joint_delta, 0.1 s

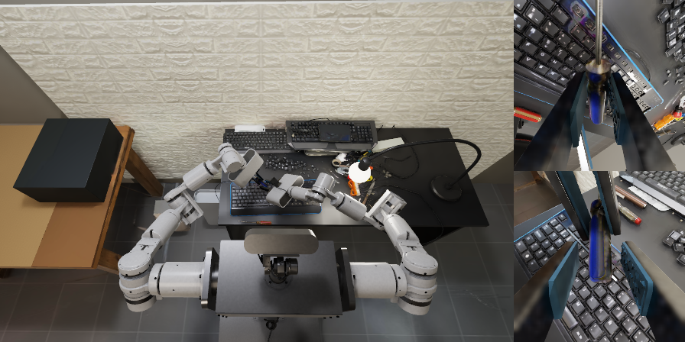R joints -45 81 31 -96 32 60 16, 467 23 122, 49 61 -62, 78 -62 0, 34. L joints -141 -97 146 -78 -48 88 -110, 489 52 124, 5 -40 -92, 72 -62 31, 17. Camera -113 38 1283, 49 2 -87, 1 -100 -2

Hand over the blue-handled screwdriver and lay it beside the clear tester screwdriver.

L500500500500500500500483
